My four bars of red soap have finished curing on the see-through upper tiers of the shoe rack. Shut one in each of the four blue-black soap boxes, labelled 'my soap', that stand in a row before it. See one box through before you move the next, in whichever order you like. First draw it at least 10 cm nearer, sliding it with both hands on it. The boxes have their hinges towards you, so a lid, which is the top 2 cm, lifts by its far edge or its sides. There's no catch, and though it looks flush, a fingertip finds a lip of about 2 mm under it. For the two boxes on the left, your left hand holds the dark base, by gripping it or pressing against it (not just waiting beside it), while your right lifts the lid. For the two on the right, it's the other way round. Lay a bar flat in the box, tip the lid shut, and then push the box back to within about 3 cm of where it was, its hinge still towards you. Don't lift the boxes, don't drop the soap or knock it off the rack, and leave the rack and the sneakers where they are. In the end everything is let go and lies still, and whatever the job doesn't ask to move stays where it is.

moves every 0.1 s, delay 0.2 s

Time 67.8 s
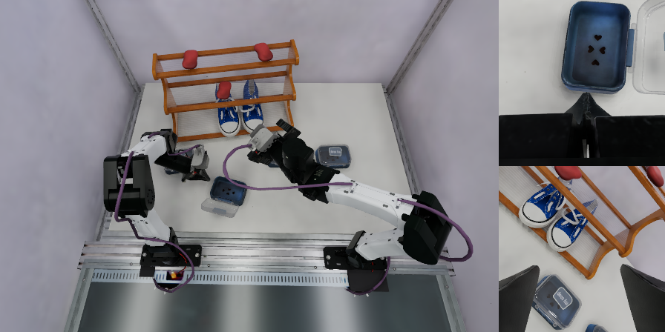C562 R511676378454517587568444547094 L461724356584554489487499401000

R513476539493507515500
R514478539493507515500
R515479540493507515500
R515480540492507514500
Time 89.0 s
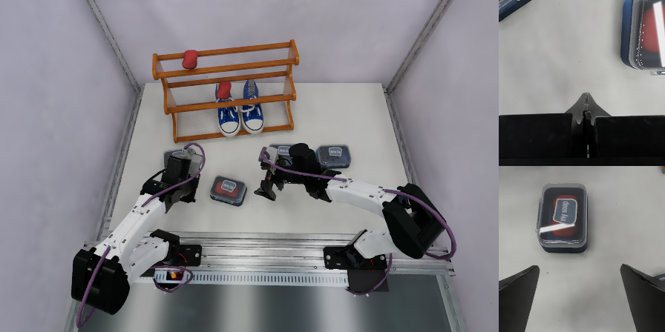C562 R503713351413544524527501596094 L446727344514585550596500472001

R535495504499498500500 L531509493501494501520
R537492504498498501500 L536501498504493499532
R538493503497498501500 L539496501506492497520
R537490505498498501500 L540495502506492497531
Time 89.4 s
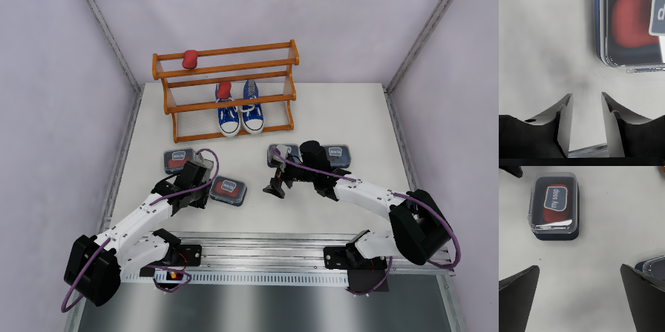C562 R513711354414543526530502595094 L456731339514587547595501469038

R534485508500498502500 L543494503506492496519
R534484508500498502500 L540492510506496496517
R535482509500498503500 L537491518506499495506
R536484510499498503500 L527489528506495495500
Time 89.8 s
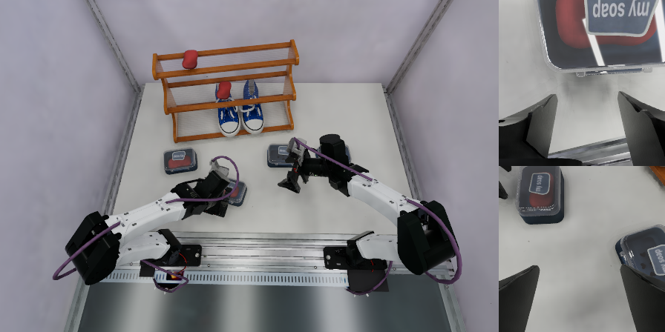C562 R526710357415543528533504594094 L467734335514588546595502468070

R536487509498498502500 L521489533507491496500
R535490507497498502500 L517488540508483497500
R535492506496498502500 L513488546510475497500
R535494507496498503500 L512486554512472497500
